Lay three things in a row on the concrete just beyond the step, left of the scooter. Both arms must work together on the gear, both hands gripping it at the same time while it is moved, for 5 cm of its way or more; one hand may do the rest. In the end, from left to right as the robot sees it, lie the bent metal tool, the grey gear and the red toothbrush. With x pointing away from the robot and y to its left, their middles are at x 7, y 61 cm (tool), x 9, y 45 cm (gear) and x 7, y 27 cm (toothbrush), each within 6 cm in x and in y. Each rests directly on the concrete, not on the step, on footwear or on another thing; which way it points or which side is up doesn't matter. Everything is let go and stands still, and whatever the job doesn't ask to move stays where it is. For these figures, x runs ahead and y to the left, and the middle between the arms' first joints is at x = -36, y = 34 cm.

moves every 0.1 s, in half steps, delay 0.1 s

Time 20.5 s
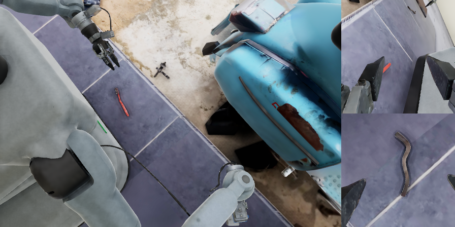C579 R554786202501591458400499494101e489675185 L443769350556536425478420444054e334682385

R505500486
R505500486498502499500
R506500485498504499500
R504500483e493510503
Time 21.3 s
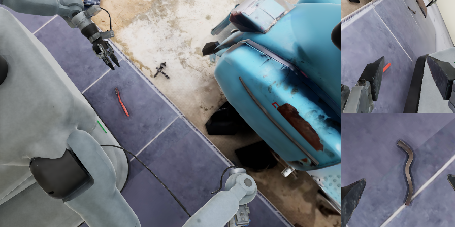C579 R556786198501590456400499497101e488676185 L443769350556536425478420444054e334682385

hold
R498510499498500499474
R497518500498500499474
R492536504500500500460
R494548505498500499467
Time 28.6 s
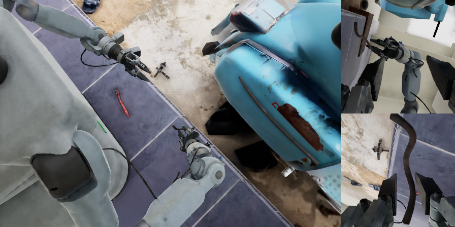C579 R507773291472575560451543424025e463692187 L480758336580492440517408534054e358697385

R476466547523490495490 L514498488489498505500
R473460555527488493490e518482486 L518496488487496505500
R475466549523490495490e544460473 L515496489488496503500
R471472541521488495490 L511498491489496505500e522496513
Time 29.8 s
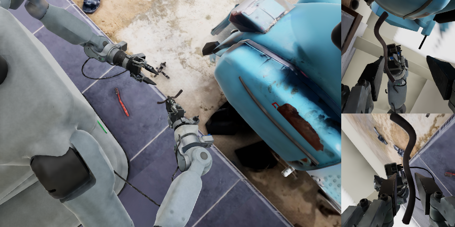C579 R494753316467545583472579446025e483677183 L486757333583489446520415549054e367695391

R490488520510496497490
R492490519508498499490 Le518492513
R493490517508498499490e523492506 Le521488515
R496492512507500497490e530482506
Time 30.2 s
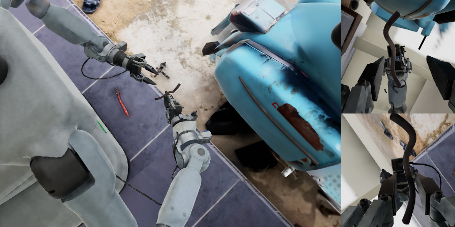C579 R492751320466541585474583450025e486676184 L486757333583489446520415549054e368694392

R499496509504500498490
R495494511506498499490
R494490515507498497490e520494510 Le520490514
R497494510e526486509 Le523488516
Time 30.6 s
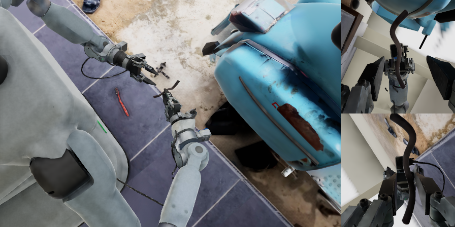C579 R492750322466538586476585453025e490675185 L486757333584489447520415549054e370693393

R499498504
R499498504
R500496503
hold
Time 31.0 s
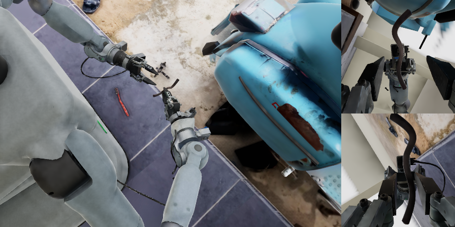C579 R492750322466539586477585453025e492673185 L486757333583489446520415549054e371692394

hold
hold
hold
hold
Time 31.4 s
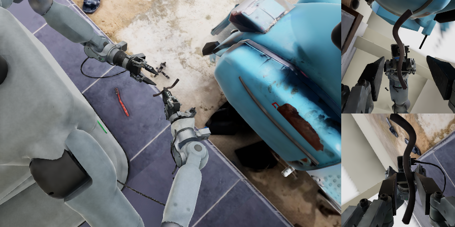C579 R492750322466538586476585453025e492673185 L486757333583489446520415549054e372692394

hold
L509500494
L517498487
L531496478499498502500
L535496476
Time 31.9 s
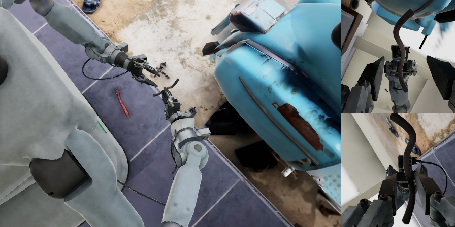C579 R492750322466538586476585453025e492673185 L489757331584489447520415549054e374693394

L533492474500498500500
L518496488
L514496490e519498504
L517498490e522498503
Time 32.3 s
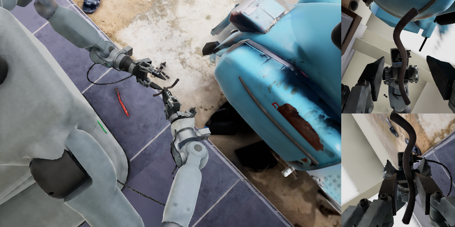C579 R492750322466538586476585453025e492673185 L494756327585489448520416550054e376695393

L518496486
L513500489
L511500491
L508502496
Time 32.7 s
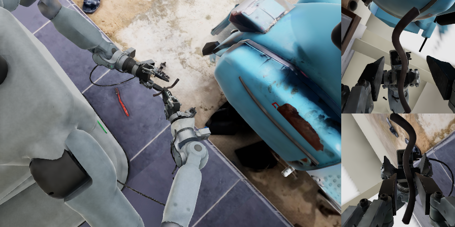C579 R492750322466538586476585453025e492673185 L497755325584489448520416550054e379695393

L510500497
L510500497
L510500497
L506500499499498502460
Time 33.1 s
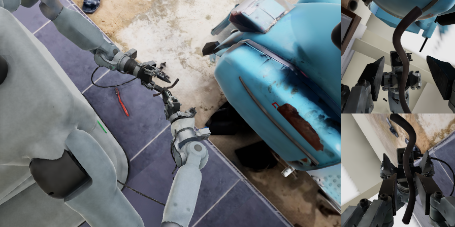C579 R492750322466538586476585453025e492673185 L499755324585489448520416550049e380695392

L503502502499498502460
L500500500500500500460
L497502500500500500472
L497502500500500500472
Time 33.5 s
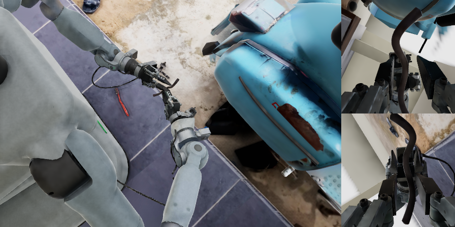C579 R492750322466538586476585453025e492673185 L499755324585489448520416550029e380695392

L497502500500500500472
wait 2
R502500501500500500524
R502500501500500500524
R500500500500500500521
R498502499500500500508e521486505
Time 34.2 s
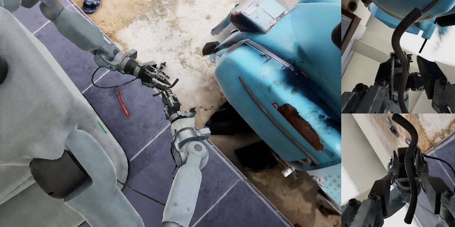C579 R492749322466538586476585453046e493672185 L499755324585489448520416550029e380696392

R503500492e527474504
R504498483
R507494476500498497517 L495500504
R506492470501498496517 L487502508
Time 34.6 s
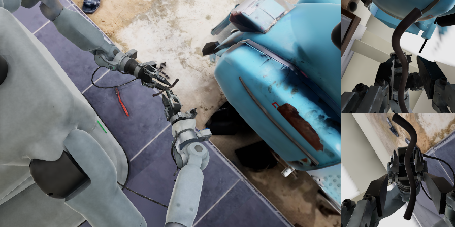C579 R493749320466538586477585453051e496668185 L499755324585489448520416550029e379695392

R496496470498494489533 L474506519502500501490
R487504476497490480524e521460495 L463510525
R476510493497486473533e520472502 L459516537509500509490
R464518502498484469522 L461522544512500514490
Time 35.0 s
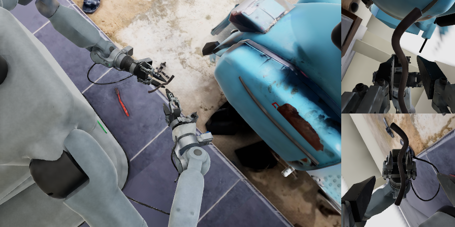C579 R492750315466545583492586450087e498663184 L492758329585493448522415548029e375692395

R458518507498482469514 L471522555519500518490
R457518509498482469500 L479526557522502521490
R457518511498480469500 L483526559525502523490
R457516511499480470500 L484528557525500523490
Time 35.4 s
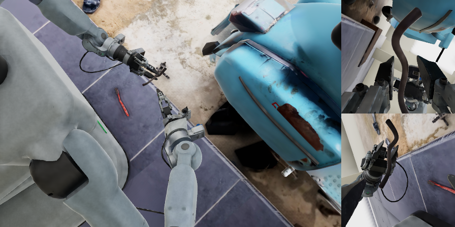C579 R484755316468555577519583448101e498663184 L486765341584515448536413534029e369683402

R459516513499478470500 L483526559525500523490
R457518511496478470500 L484526557525502523490
R457518511496478470500 L484526560525502523490e469466512
R457516511498476472500e510518517 L484526560525500523490e468472507
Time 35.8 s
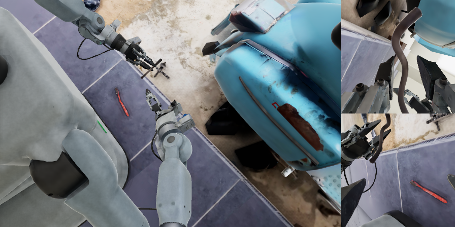C579 R477760318470565570546574451101e498667186 L481772353578539451552417517029e364674406

R457516511497474473500e512520521 L486526561525500523490
R457518511497474473500 L485526558524500525490
R453518511497472476500 L489524563525500523490
R451518510496472475500 L486526561525500523490
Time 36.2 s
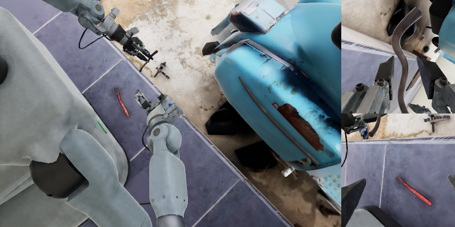C579 R469766319473574561570559460101e499673191 L475780368568563462569427501029e360669408

R456518510496472475500 L484528560527502524490e493494500
R453516511496470478500 L484528560527502524490e494500498
R457520509496470478500e521524542 L487526562525500523490
R456520510495470479500e528522550 L484528560525500523490
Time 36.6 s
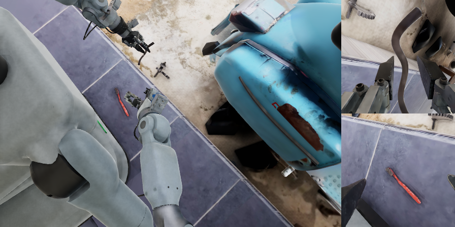C579 R463769321475580555585546472101e500680197 L470787379555579473580441489029e361667409

R455520507493466478500 L487528562525500523490
R455520507493466478500 L484530560525500523490
R455520507494466481500 L485530563527500524490e523516499
R455522507493466483500e539514572 L485532563527502524490e527520497
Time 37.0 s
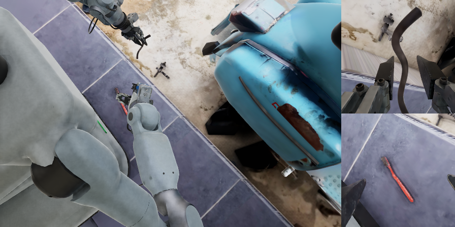C579 R455774322477586545595530491101e505684208 L466793392540591489589459479029e365668410

R461524507493466483500e566494596 L487530562525500523490
R463526503492464480500 L484532564526500526490
R464526502491466481500 L485530563525500523490
R467524498490468486500 L487528557522500521490
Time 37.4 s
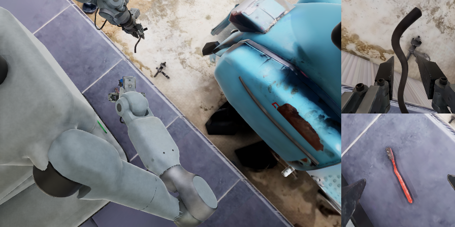C579 R447778324479591535598518512101e513685226 L462799404523597506594479472029e372671409

R482520497494476488500e540476588 L487520542516500516490
R485520497495478489500 L492516536513500512490
R481520496494478491500 L493514534515500510490e517516493
R482518497493478493500e522474589 L493514527512500511490e516516492
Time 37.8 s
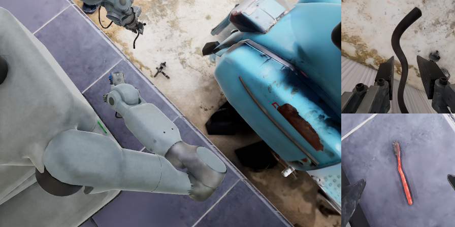C579 R443781325480594529596512527101e520682243 L459803412513598516595492470029e378673409

R493514495495484494500e520472576 L496510517507498507490
R498514496496488492500 L498506513505498503490
R495514494495488494500 L496504512505498503490
R488514496495486497500e506478563 L496504509
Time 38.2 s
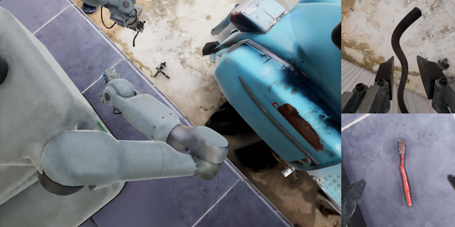C579 R440783326482595524593509536101e522679256 L458804414509598520595497470029e380675408

R492514497496486495500e509472570 L499506509503500502490
R501510496496492495500 L499502509
R500510493496494495500
R499512494496492495500e502474556
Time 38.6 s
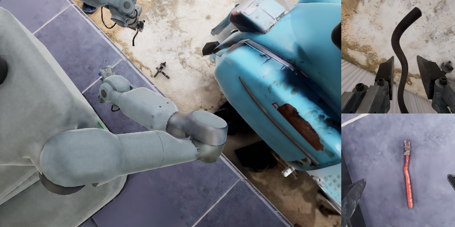C579 R439784326483596522591507542101e522676266 L458805415509597521595498470029e381676407

R497508493497492498500e504472550
R511506495
R510506493
R506506492
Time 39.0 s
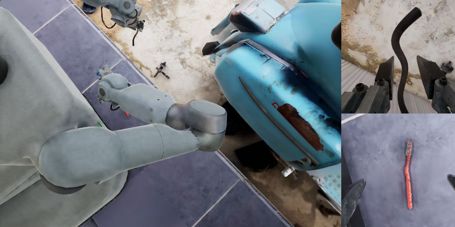C579 R438785326483596520589506544101e522674271 L458805415508597521595498470029e381676407

R506506492
R506506492
R505504496
hold
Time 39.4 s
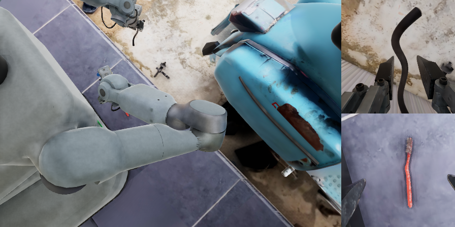C579 R438785325483597520589506545101e523673271 L458805416508597521596498470029e381676407

hold
hold
hold
R502508497500500500472 L501512498500502503490
R503516495500500500472 L501522498500504503490
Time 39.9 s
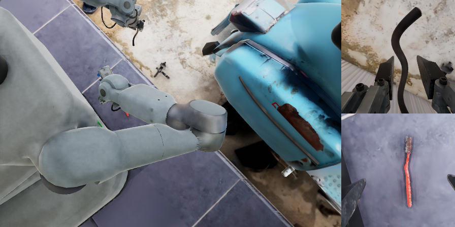C579 R438786325483597520589506545095e522673272 L458805416508597522595499470029e382677407

R507536487500500500460e497490528 L500544497500506503490
R506552482500500500465e494490535 L496562499500508503490
R512562479497500498466 L491574496500508503490
R513566482498500499479 L490576500
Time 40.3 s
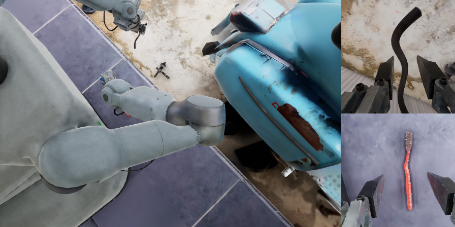C579 R440794323483597520589506544046e521673275 L460815415509597522594499465029e386681404

R505566486500500500490 L489578502
R502566487e480524515 L489580502e522550459
R499554494e480520518 L488580503e523552455
R502544497 L487580501
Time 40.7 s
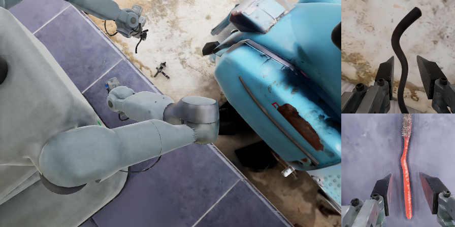C579 R441806321483596520589506544036e519677276 L459830415509597522593500464029e392689397

R500528497 L489576505
R497516498 L490576507
R494506501500500500464 L485568507
R496502499500500500464 L484562506
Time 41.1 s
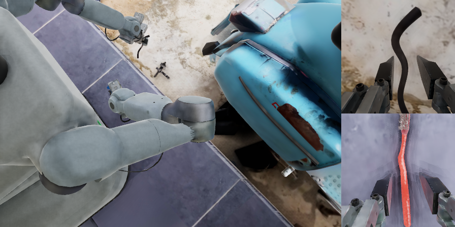C579 R442810321484597520590506544026e517679277 L460844414509597521593499464029e399697387

R496500499500498500474 L485548507
R496500499500498500490 L485536507
R494500501500500500490 L487524508
R496500499500500500490 L489518505
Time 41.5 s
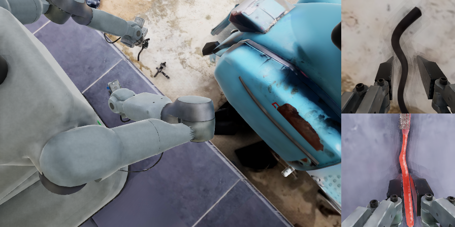C579 R441810321484597520589506545011e517679277 L459851415509597522594500465029e406702380

L492510501499500502516
L491504499499500502516
R496488499 L493502500500500500514
R497474500 L497504498500500500505
